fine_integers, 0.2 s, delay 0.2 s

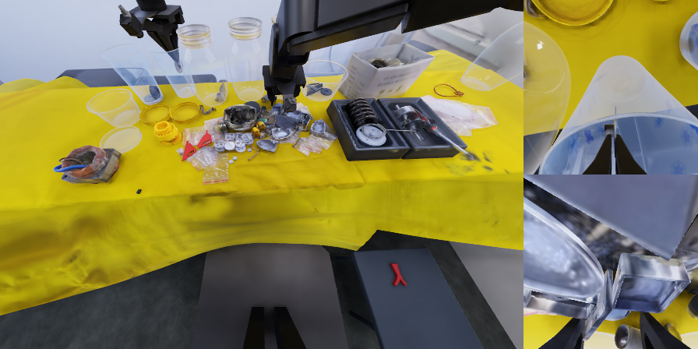R 633 -26 13, 26 4 -96, -11 99 1, 39. L 709 269 101, 2 0 -100, 17 99 0, 2. Base. Camera 215 26 289, 50 0 -87, 0 -100 -1
63262,-2590,1308,-1554,28682,313,3890,70947,26859,10095,2627,31055,-42,245,0,0,0

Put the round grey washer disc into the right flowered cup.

63101,-2721,511,-1488,28789,383,3860,70886,26962,9851,2601,31073,22,1745,0,0,0
